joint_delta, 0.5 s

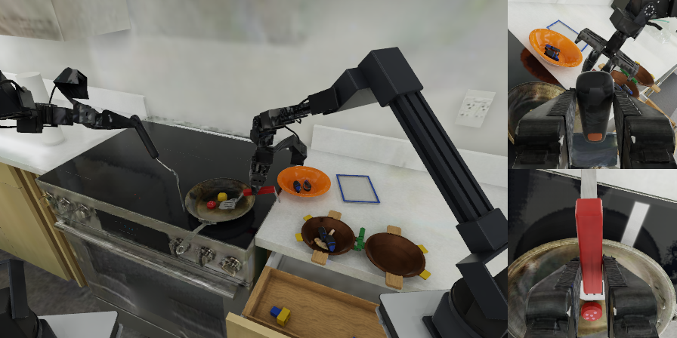R joints 26 50 -23 3 58 126, 488 -40 86, 1 7 -100, -98 22 0, 16. L joints 17 51 -29 -76 99 85, 531 261 280, 8 -99 -14, -85 -14 51, 28. Camera -186 16 596, 84 -6 -54, -8 -100 0

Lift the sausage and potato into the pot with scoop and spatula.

R500500500500500500484 L472547397474580668472
